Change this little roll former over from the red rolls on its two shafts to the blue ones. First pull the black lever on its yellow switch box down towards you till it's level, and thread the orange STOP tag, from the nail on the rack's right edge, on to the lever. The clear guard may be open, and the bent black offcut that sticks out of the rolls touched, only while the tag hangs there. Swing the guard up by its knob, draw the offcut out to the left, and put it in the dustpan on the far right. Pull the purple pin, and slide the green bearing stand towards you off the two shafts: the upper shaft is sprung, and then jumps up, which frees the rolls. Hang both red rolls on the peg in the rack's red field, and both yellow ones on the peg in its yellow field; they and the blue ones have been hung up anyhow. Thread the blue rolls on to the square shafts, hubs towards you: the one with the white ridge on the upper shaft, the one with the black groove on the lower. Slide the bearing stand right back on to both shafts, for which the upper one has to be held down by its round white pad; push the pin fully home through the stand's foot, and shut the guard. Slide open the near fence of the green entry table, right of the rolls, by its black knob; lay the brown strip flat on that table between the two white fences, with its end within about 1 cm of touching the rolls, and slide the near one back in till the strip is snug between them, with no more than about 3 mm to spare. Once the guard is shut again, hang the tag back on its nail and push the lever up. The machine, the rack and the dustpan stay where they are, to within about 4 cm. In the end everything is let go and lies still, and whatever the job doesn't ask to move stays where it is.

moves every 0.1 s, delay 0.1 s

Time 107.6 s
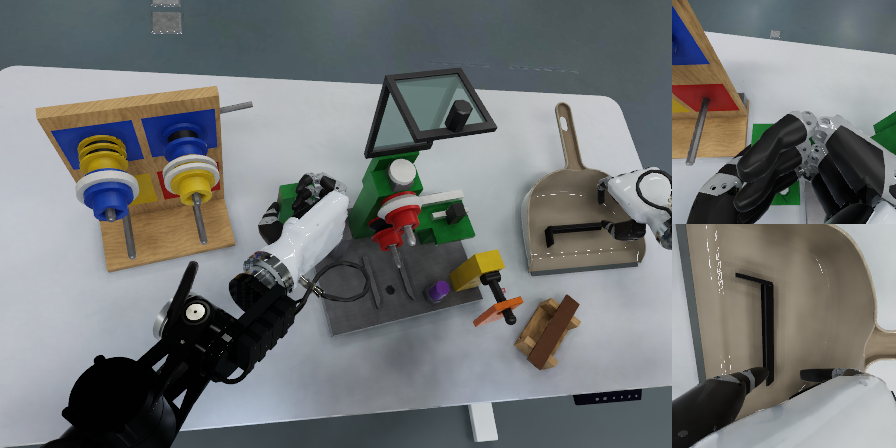C564 R648668343492597525483474595028e654584256 L511644322481573565596501527043e454606225

L499515499e513511490
L499515498e516513488
L503519495
L502518496
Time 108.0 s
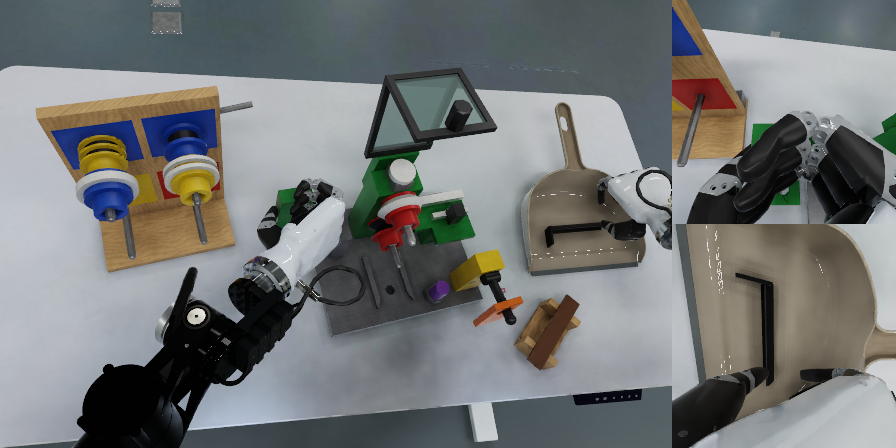C564 R648668343492597525483474595028e654584256 L511649322481573566596501527043e458609222

L500515498
L500514498e512508493
L499510499499499499490e513508492
L502512496
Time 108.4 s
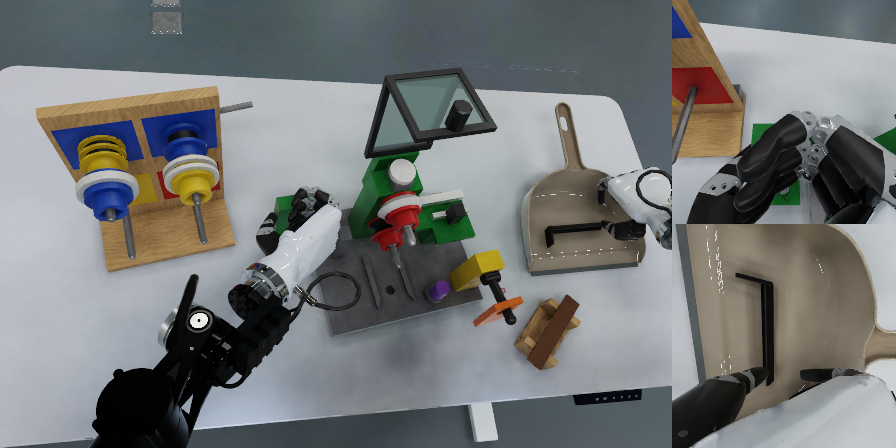C564 R648668343492597525483474595028e654584256 L511654322481573566596501527043e461611221

L501511497
L500509499
L500507499
L500505499
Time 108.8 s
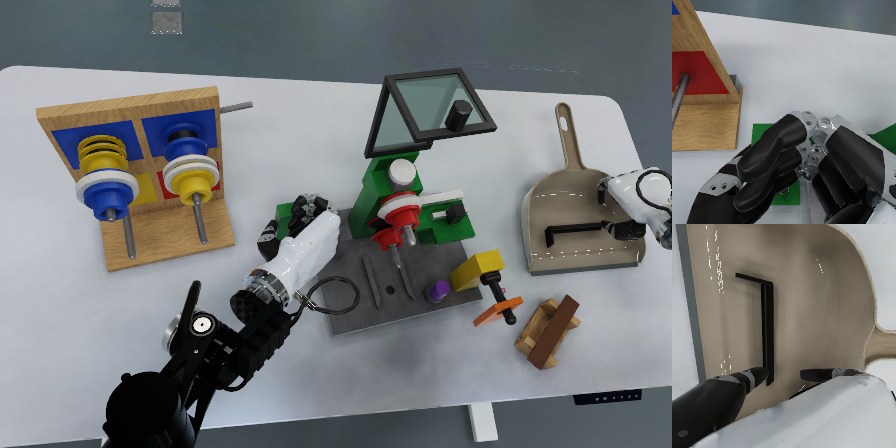C564 R648668343492597525483474595028e654584256 L511658321481574565596500528043e463612220

L500503499500500501526
L500501499500500500526
L499501500500500500514
L499501499500500500505
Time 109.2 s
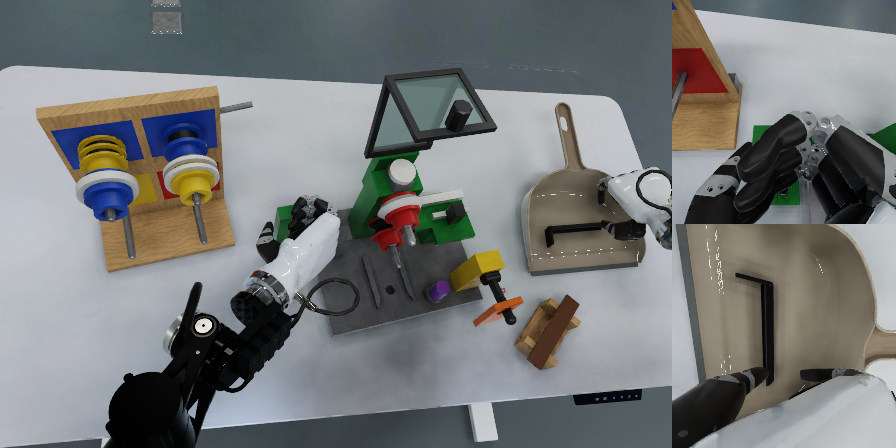C564 R648668343492597525483474595028e654584256 L512658321481574565596500528058e463612220

L499502499
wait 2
L500497495
L502492492
L503489490e501502488
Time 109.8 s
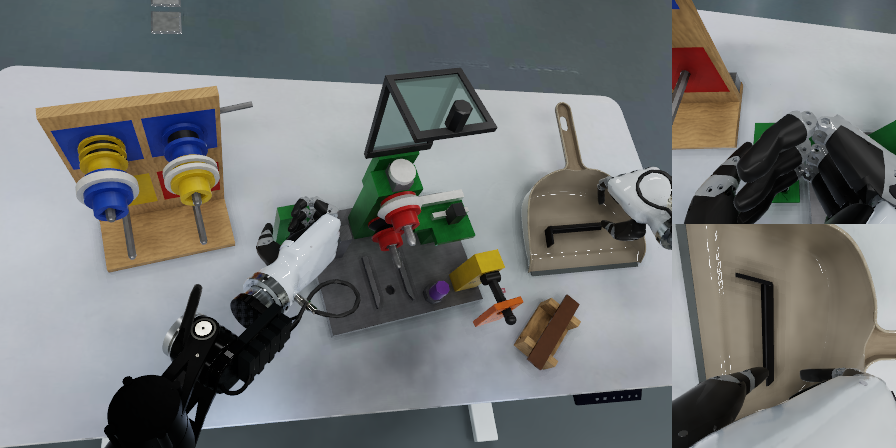C564 R648668343492597525483474595028e654584256 L512658320481574565596500528059e463613219

L501493494e502502491
L504496494499501500496
L503495495
L501496497
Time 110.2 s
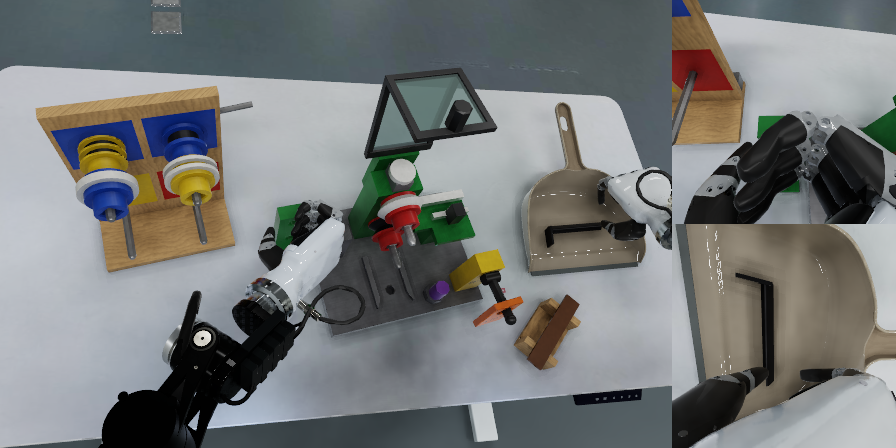C564 R648668343492597525483474595028e654584256 L512655318481574565596501527059e463613217

hold
hold
hold
L507502496e503502499
L526505488e509505499
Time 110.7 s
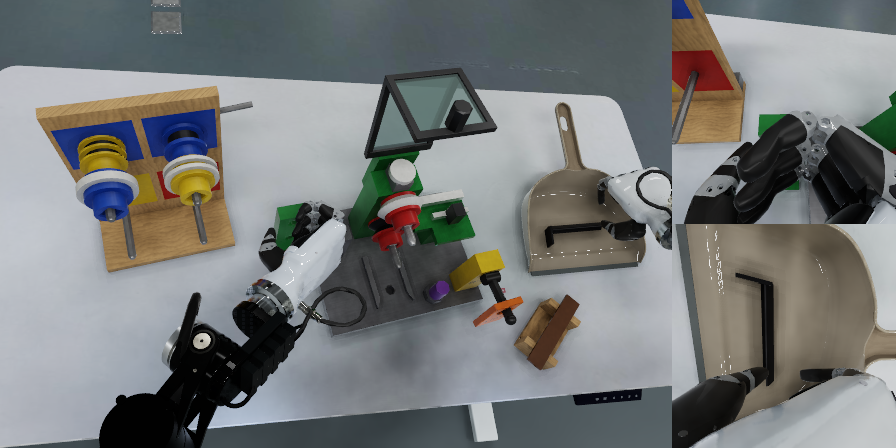C564 R648668343492597525483474595028e654584256 L513654317481574565596501527059e463613216

L549506478e517508499
L561500473e523509499
L562492471502501498500e525509499
L554486475503501498500e522507499
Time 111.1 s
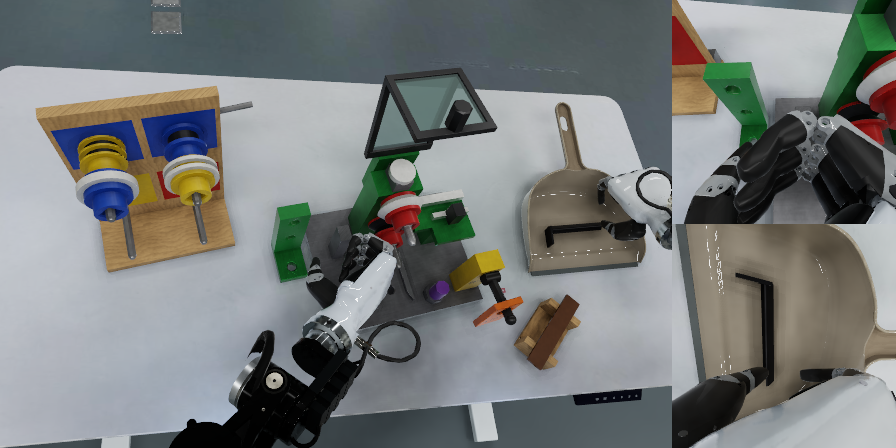C564 R648668343492597525483474595028e654584256 L532657307480574565596502527059e469615215

L535488484502500498500e515505499
L515493495e507502500
L503498500
L501499500
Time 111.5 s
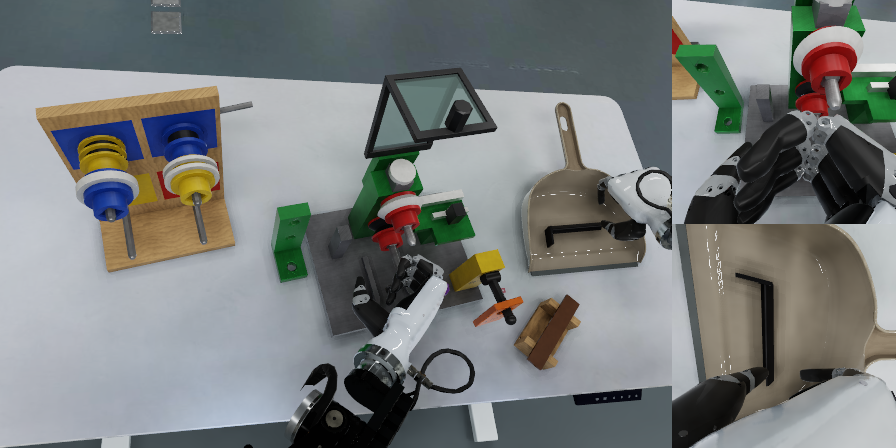C564 R648668343492597525483474595028e654584256 L544653301482573566596500526059e474617216

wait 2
L505497503501501500500e500500507
L514492510504503501500e499497524
L520486520508504503500e499493543
L518482527512504506500e500487553
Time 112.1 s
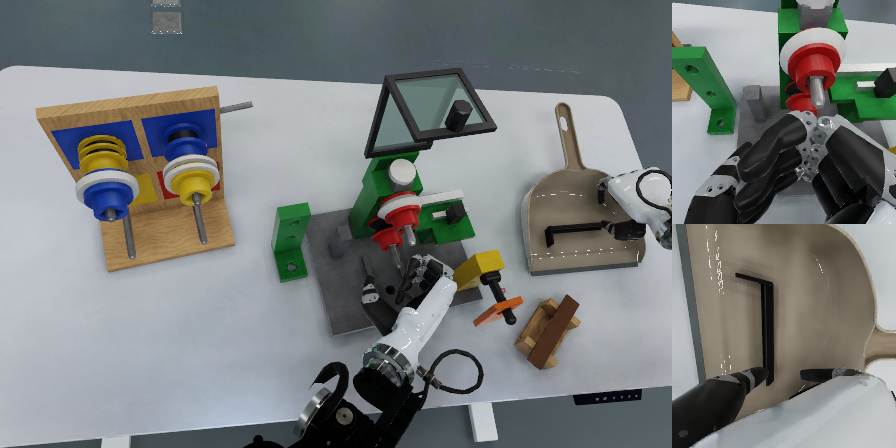C564 R648668343492597525483474595028e654584256 L548652303483571568597500524059e474616221

L511481529513503508500e501484551
L504485524510502507500e501487535
L501490514505501503500e501493516
L499497505
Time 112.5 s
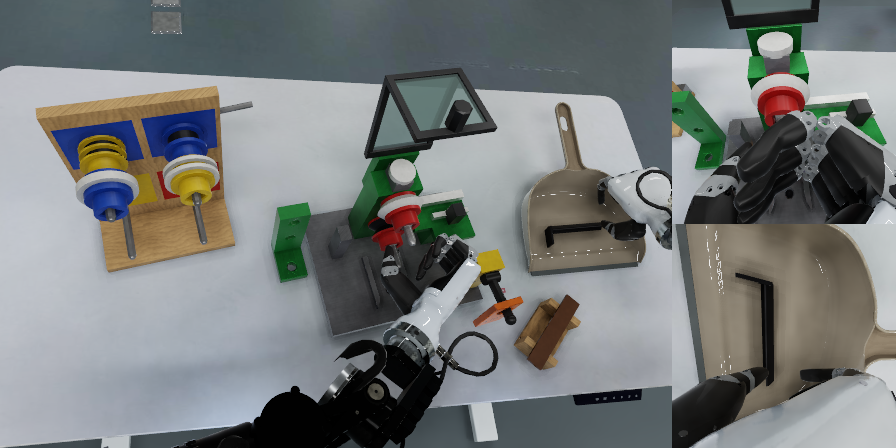C564 R648668343492597525483474595028e654584256 L552647311481560578598505520059e474612237

L499499502
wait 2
L498499505
L497499508
L496500512
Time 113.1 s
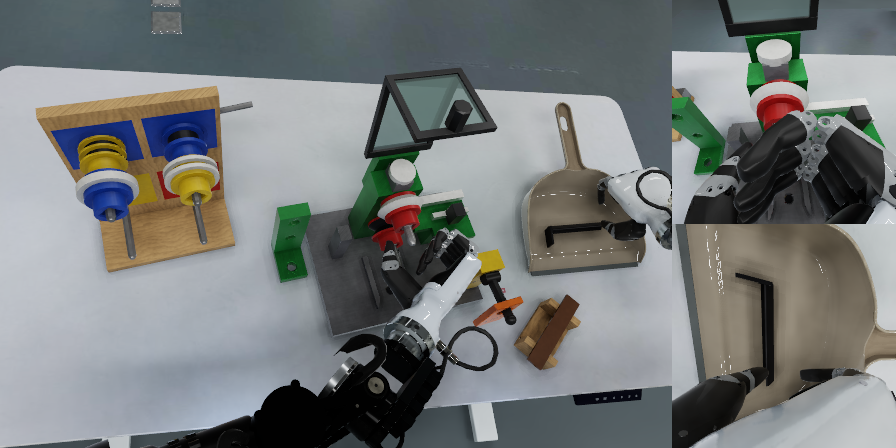C564 R648668343492597525483474595028e654584256 L552646312481560578598505520059e474611238

L496500514
L497499509
L498499508e503502498
L497500510e503502498
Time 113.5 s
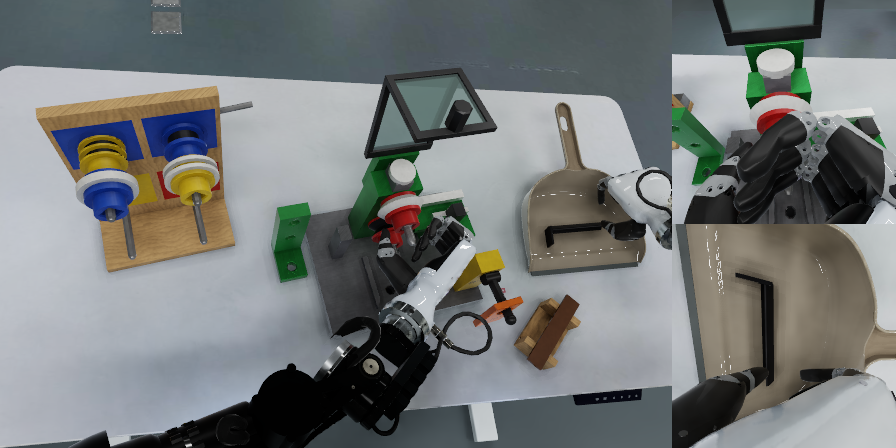C564 R648668343492597525483474595028e654584256 L551646317481559578598505520059e474610239

L498503506
L499502504
L500500503500500500461
L500499502500500500461
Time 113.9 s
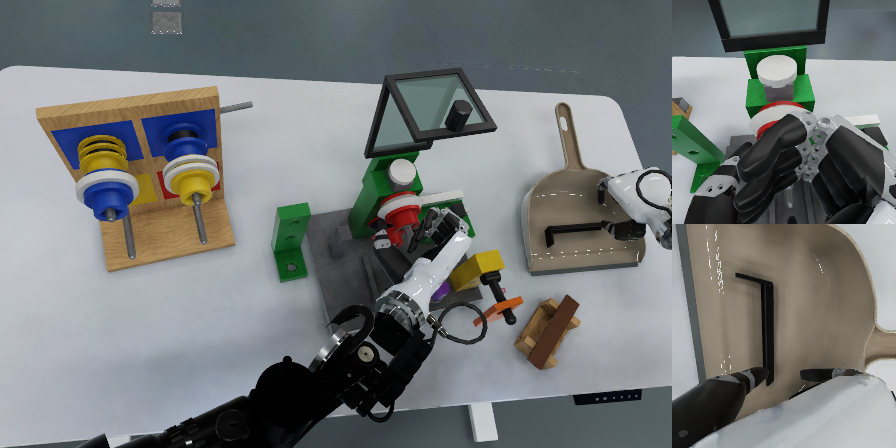C564 R648668343492597525483474595028e654584256 L550647319481559578598505520047e475611239

L500499501500500500488
L500499501501499500489
L500499501501499500489
L500499500500500500489
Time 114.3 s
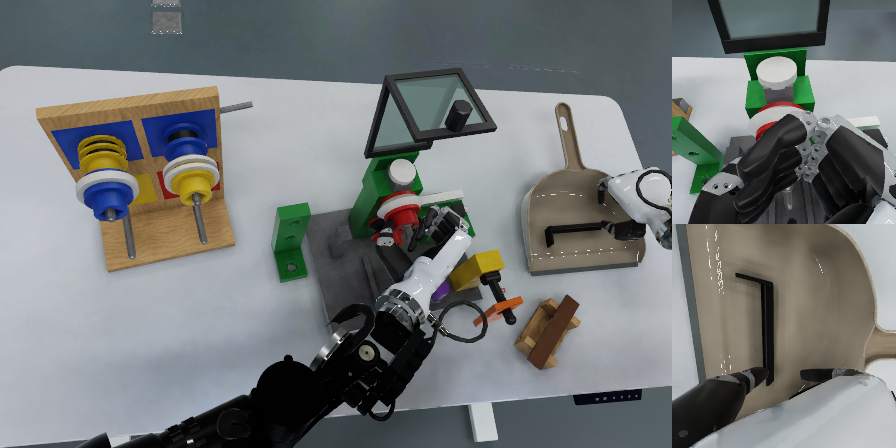C564 R648668343492597525483474595028e654584256 L550646319480559578598505521034e475611239

L500500498
L501500496
L503500491
L504500487
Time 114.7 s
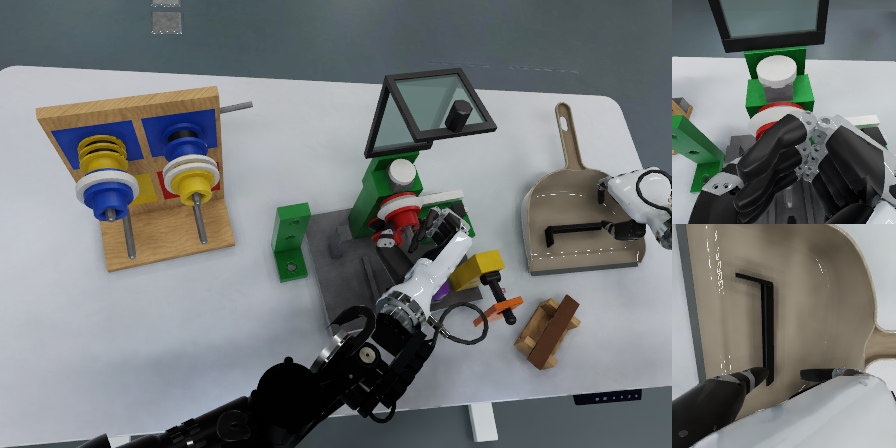C564 R648668343492597525483474595028e654584256 L550646318480559578598506520034e475611239

L504500485
L503500489
L503500489
L504500487
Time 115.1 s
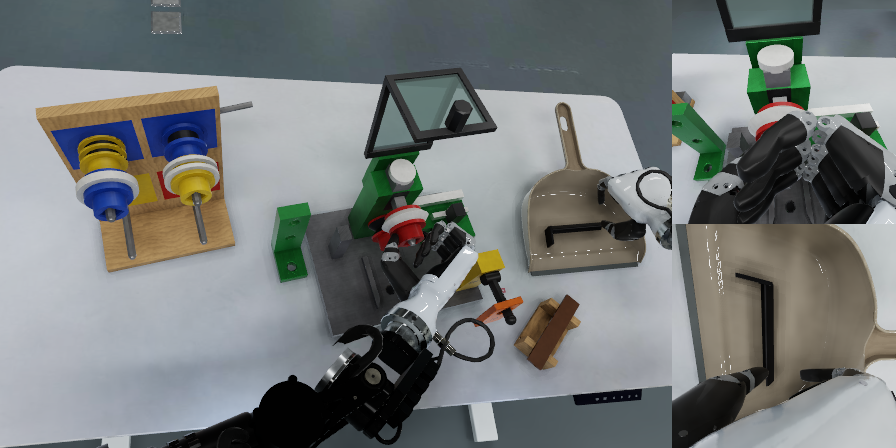C564 R648668343492597525483474595028e654584256 L551646314480559578598506520034e475612237

L505500485
L503500490
L503500490
L504500487
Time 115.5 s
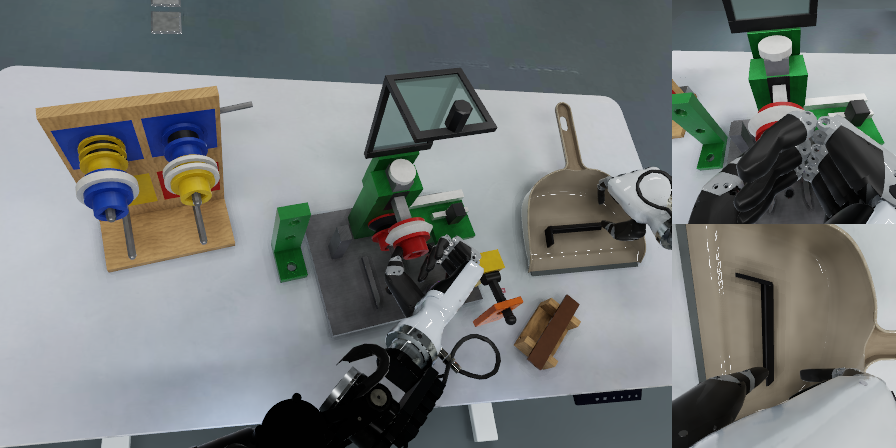C564 R648668343492597525483474595028e654584256 L553646309480559578598506520034e475613235

L505500486
L504500489
L504500490
L504500490
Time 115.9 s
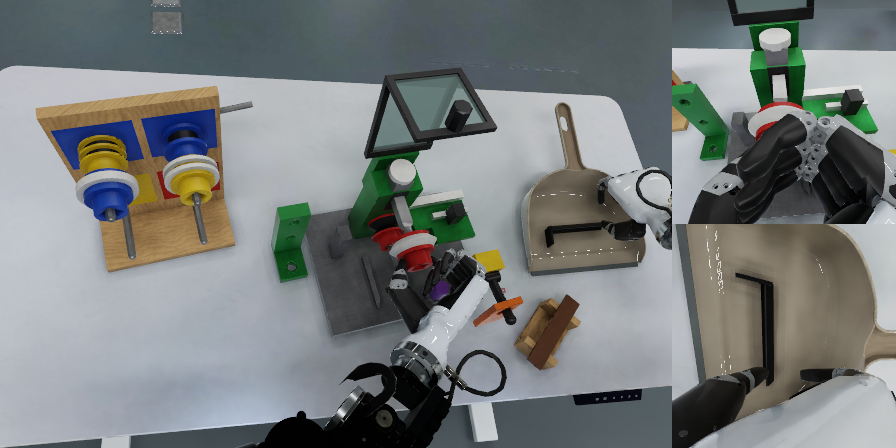C564 R648668343492597525483474595029e654584256 L554647305480559578598506520034e475613233

L504500490
L503500491e499499503
L503499492e499498504
L502496496
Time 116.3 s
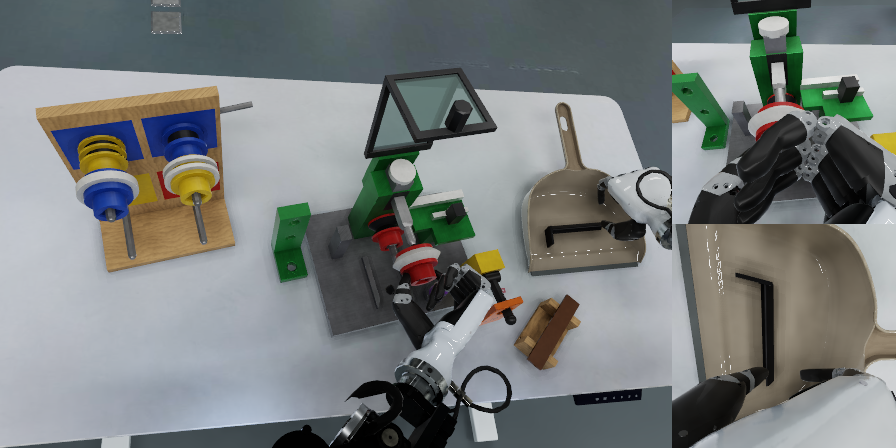C564 R648668343492597525483474595029e654584256 L555648301480560578598506520034e475614232

L501498497
L500493499
L500487500
L501484501
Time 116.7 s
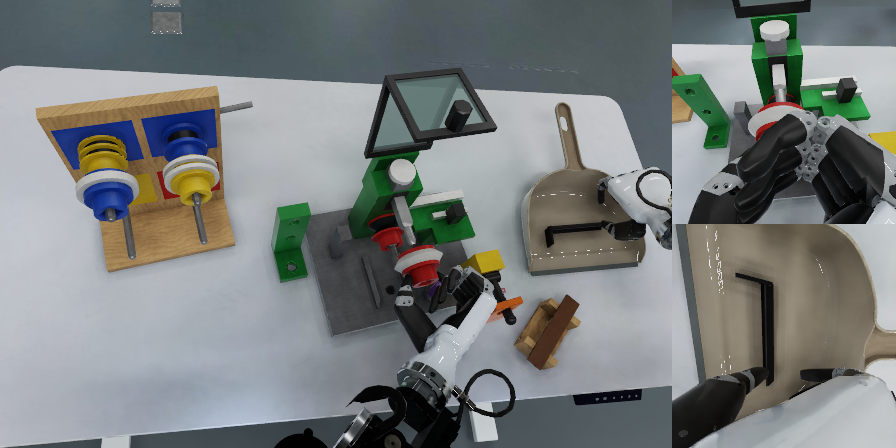C564 R648668343492597525483474595029e654584256 L555645300480560578598506521034e475613233

L501485501
L500491501
L500497501
hold
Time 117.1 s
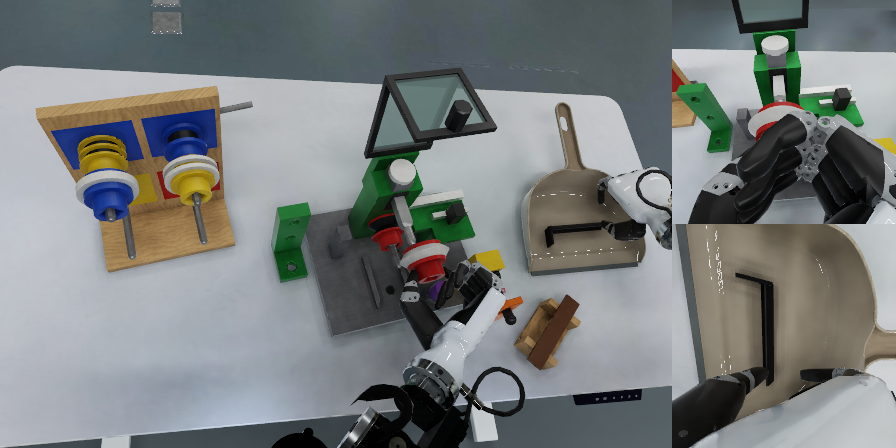C564 R648668343492597525483474595029e654584256 L556641300480560578598506520034e474612235

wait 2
L494503501500501503490e495498502
L479515501498502509490e484492507
L457528501496504517490e469482512
L432534504494504525490e457472514
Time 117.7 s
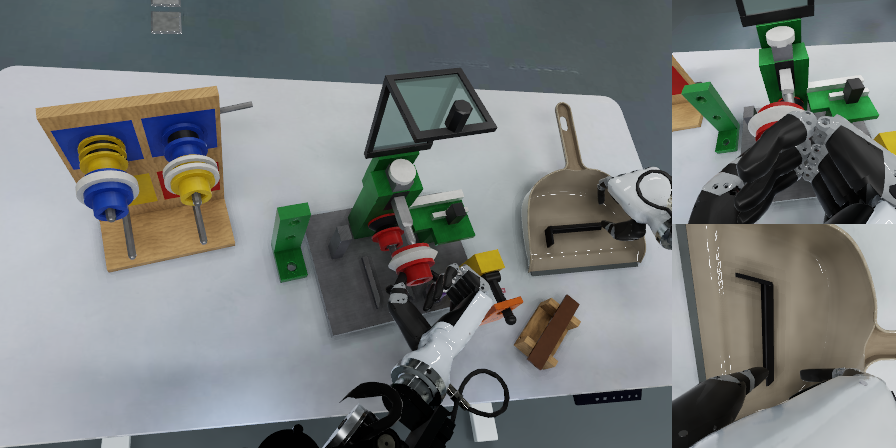C564 R648668343492597525483474595029e654584256 L550646299477560577597515517034e469610237

L409533507492502530490e451463514
L395526507492499531490e450456511
L390515506492497530490e455453506
L396505504492495527490e462455501
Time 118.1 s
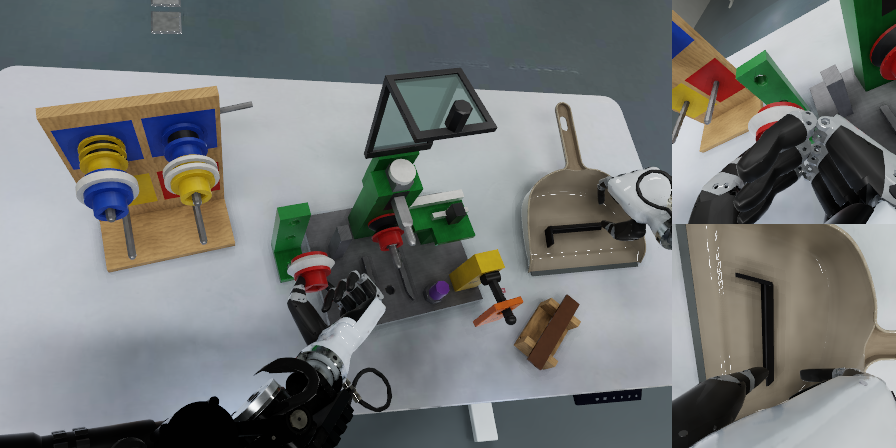C564 R648668343492597525483474595029e654584256 L515660299455556570584554510034e452596241

L415497502494495521490e472462498
L447494501497496512490e483475498
L478495501500498505490e493489499
L495498500
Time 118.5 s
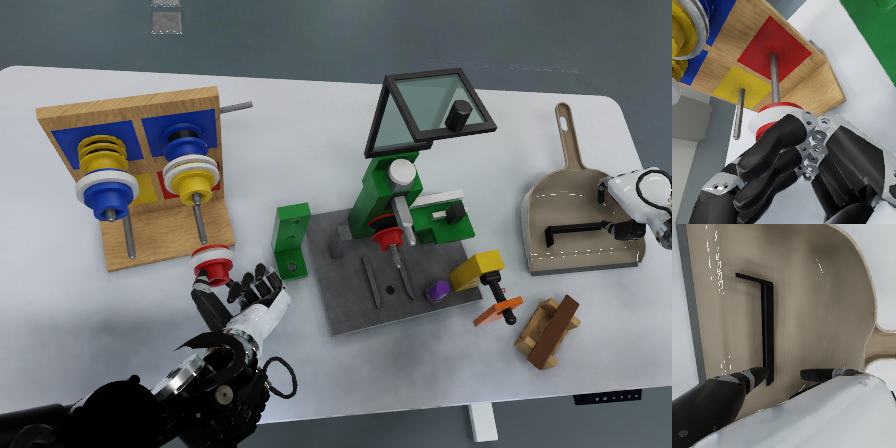C564 R648668343492597525483474595029e654584256 L486660300439548563567574509034e442583241

hold
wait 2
L499500503
L497499506501500500490
L496499509
